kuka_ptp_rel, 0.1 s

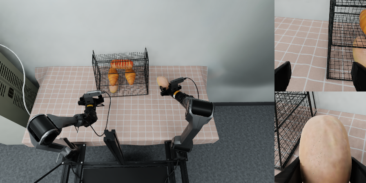R joints -14 99 -32 -55 -42 30, 390 -261 95, 78 38 -49, 40 -91 -7, 55. L joints -44 85 -23 -69 -49 32, 317 202 128, 90 11 -43, 12 -99 0, 80. Camera -172 -42 1003, 50 -3 -87, -3 -100 2

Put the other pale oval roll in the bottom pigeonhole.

R: PTP_REL {A1 1.59, A2 -1.07, A3 1.68, A4 2.99, A5 0.08, A6 -1.39}
R: GRIP(14.3)
L: PTP_REL {A1 1.07, A2 -1.77, A3 0.89, A4 0.42, A5 0.65, A6 0.75}
L: GRIP(80.3)
